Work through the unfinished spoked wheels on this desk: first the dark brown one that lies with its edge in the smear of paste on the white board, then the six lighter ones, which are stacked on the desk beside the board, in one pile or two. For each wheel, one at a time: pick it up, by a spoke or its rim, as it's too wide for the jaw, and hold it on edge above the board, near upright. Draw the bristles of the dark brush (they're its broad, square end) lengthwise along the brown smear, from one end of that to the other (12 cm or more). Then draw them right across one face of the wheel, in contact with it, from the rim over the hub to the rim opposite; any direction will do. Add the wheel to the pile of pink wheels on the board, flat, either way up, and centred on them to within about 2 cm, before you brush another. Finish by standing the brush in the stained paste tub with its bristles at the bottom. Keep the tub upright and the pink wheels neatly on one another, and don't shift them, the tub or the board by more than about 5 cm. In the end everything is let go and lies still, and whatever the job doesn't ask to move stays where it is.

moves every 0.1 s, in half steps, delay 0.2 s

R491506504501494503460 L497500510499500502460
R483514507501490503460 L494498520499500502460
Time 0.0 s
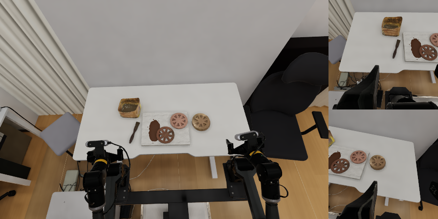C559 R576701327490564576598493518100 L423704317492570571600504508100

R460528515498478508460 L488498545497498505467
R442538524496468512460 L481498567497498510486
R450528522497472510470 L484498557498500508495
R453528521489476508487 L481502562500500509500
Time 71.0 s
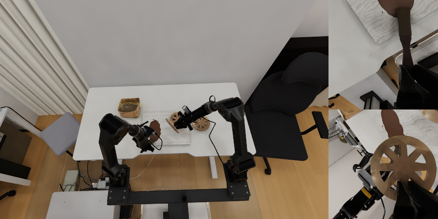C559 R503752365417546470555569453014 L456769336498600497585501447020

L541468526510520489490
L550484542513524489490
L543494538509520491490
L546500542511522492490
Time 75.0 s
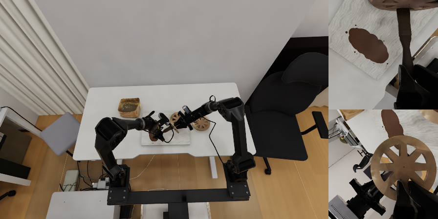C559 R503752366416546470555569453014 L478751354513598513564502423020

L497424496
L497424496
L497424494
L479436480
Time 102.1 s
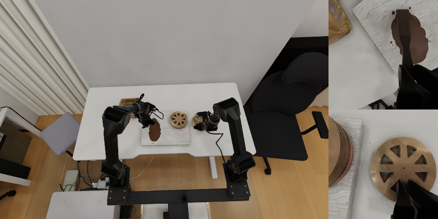C559 R553787385494590542599501511014 L457763375499600497585499448019

R460424477489504512490
R457424475487504516490
R456426472486504518490
R466446478489504512490
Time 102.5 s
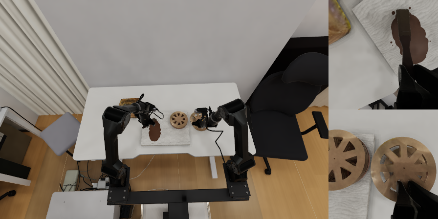C559 R548775383490591539599508508014 L457763375499600497585499448019

R462446478486506518490
R454440480484506523490
R447434481484506526490
R439434479479504532490
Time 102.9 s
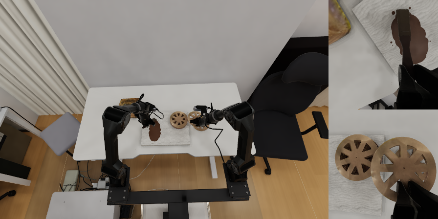C559 R541764379482593532598518503014 L457763375499600497585499448019

R434436475474504536490
R432442474469502538490
R436448476469502538490
R440456476467502537490
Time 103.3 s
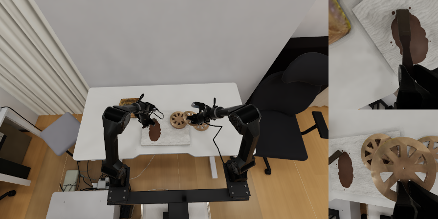C559 R532756376468592522594534497014 L457763375499600497585499448019

R442462477466500539490
R444472478464500538490
R447482477463498537490
R448490475461498536490
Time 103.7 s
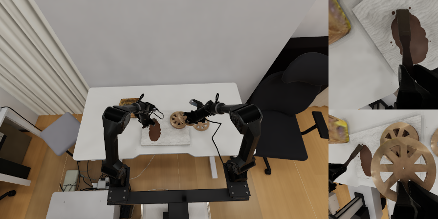C559 R522750373450586507585550487014 L457763375499600497585499448019

R449494476461498536490
R451498477461498536490 L499510497
R452500479463498537490 L497520496
R452502479463498537490 L498530495
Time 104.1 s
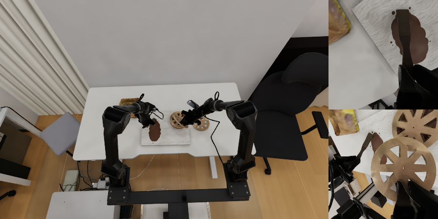C559 R514749370435575489575561474014 L457763375499600497585499448019

R452504479463498537490 L496538491
R457504482466498534490 L495528466
R464502486472500533490 L496516444
R478496491482500522490 L497508424
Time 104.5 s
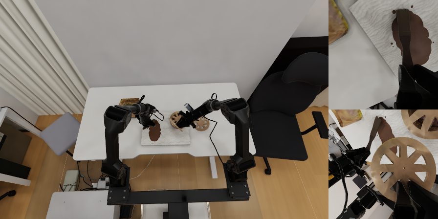C559 R507752367423558475563567460014 L457768374499600498585499448019

R487490495491500513490 L497504410
R494486499498500508490 L498500422
R496488498499498506490 L497500424
R496488498499498506490 L497498419
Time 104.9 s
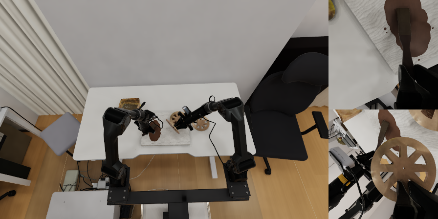C559 R504753366418549470557568453014 L457769361499600497586500448020

R496488498499498506490 L499498429
R497492496 L499498428
R498494499 L500498423
L499498432
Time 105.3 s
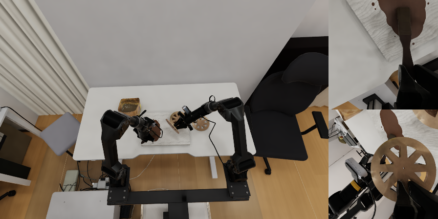C559 R503752365417547470556569453014 L456769349498600497585500448020

L499498429500500500490
L499498425
L500498435
L510480467505504496490
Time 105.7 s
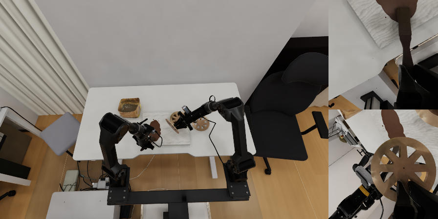C559 R503752365417546469555569453014 L456769337497600497585501448020

L522462496508510493490
L541468526513522489490
L551482545515528488490
L541492537512522490490
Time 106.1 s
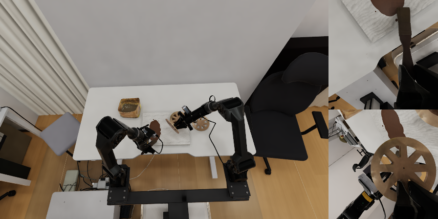C559 R503752365417546470555569453014 L459766335500600501583500444020

L546498542512522490490
L548502546514526491490
L545502544514524491490
L542498540514522491490
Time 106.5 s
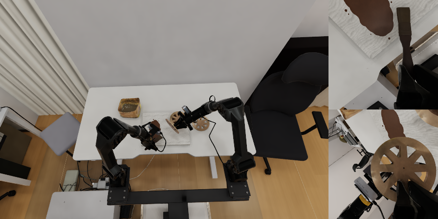C559 R503752365417546470555569453014 L465764341506600507576500435020

L537496533511518492490
L534496529510516494490
L530496525507514495490
L522498518506512497490
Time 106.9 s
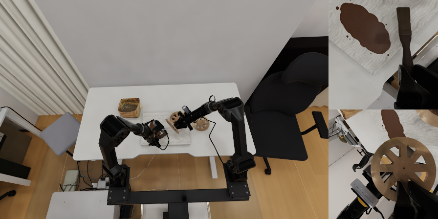C559 R503752365417546470555569453014 L472764348511599512568502427020

L518494514504510497490
L515492510
L516488508
L511488506
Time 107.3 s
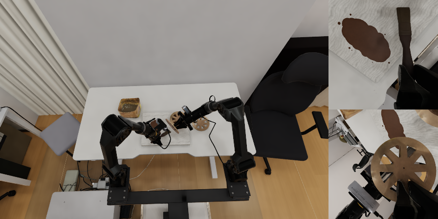C559 R503752365417546470555569453014 L475763351513598515564503423019

L509488505500500500490
L508488502
L506490501
L504492500
